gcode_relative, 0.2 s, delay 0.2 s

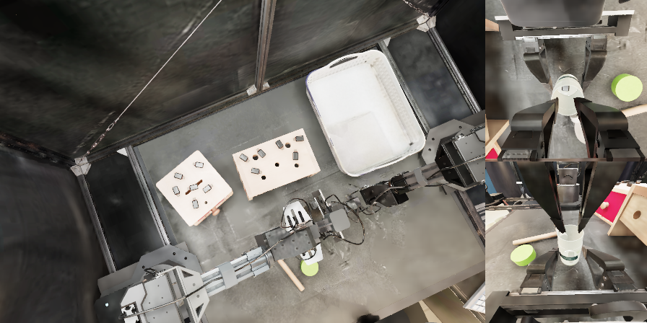R -6 69 38, -2 97 -25, 100 2 0, 46. L -4 76 92, 0 -14 -99, -100 2 -1, 18. Camera 77 207 1058, 15 -7 -99, -40 -92 0

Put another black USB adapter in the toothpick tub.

T1 G91 G1 X0.0 Y0.0 Z0.0 A0.0 B0.0 C0.0 S0.7
T2 G91 G1 X4.9 Y-1.2 Z27.0 A0.5 B0.1 C0.9 S17.2
